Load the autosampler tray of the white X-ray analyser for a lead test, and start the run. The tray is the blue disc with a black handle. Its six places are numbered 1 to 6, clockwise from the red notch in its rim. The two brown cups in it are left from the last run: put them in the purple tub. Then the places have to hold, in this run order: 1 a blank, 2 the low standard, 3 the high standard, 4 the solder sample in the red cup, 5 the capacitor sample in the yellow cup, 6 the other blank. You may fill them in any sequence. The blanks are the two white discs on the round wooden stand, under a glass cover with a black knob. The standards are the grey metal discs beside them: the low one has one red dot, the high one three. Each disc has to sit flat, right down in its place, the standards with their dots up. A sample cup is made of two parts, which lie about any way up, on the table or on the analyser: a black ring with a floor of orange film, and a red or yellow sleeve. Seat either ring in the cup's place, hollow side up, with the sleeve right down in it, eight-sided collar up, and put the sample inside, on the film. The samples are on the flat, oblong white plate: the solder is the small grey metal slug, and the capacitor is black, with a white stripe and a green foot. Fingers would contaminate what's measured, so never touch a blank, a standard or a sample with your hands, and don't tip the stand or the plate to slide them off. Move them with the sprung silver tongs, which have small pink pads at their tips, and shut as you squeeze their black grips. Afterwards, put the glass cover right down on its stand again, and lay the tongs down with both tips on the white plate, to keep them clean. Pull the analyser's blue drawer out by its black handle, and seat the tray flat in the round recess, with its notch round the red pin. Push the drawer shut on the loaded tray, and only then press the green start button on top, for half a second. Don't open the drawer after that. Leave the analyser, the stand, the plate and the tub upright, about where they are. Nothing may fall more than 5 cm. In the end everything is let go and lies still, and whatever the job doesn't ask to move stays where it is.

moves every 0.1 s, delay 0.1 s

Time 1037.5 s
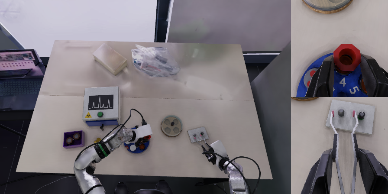C564 R575736295468571562589501545030e586697221 L506739309563576516527497404030e445694271

L494505500503499491490
L493505499504500488490
L493506499504500487490
L494505499503499492490
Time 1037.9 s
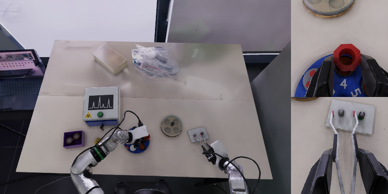C564 R575736295468571562589501545030e586697221 L505740309574565519527498404030e441697267

L495505499
L495506499
L495506499
L495506499
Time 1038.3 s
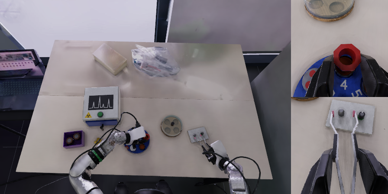C564 R575736295468571562589501545030e586697221 L505740309578560520526498404030e440699265

L495506499
L495506499
L495506499
L495505499498499504490
L495503499497499506490
L495500499496499510490
L497497497495499512490
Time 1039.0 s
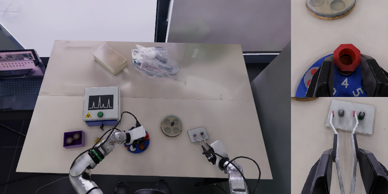C564 R575736295468571562589501545030e586697221 L504740309575563520527499404030e440698266

L498494496493499514490
L501491495493500514490
L503494495495501509490
L502499495496501504490
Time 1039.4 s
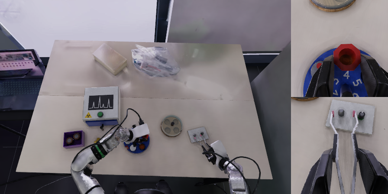C564 R575736295468571562589501545030e586697221 L503737310562576518529499404030e443693270

L502499497
L504497498
L504496499
L504496499
